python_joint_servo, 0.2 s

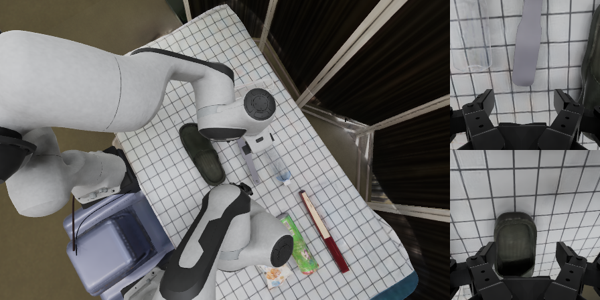R joints 22 -1 -3 -151 50 139 23, 358 -41 118, -17 48 -86, -98 -4 17, 68. L joints -8 15 -9 -128 9 141 24, 520 102 115, -1 7 -100, -100 5 1, 68. Camera 379 -25 861, 8 14 -99, 87 -50 0
right.servo_j([0.389, -0.010, -0.049, -2.635, 0.870, 2.421, 0.402])
right.gripper.move(0.068)
left.servo_j([-0.134, 0.261, -0.157, -2.231, 0.156, 2.460, 0.426])
left.gripper.move(0.068)

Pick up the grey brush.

finish()
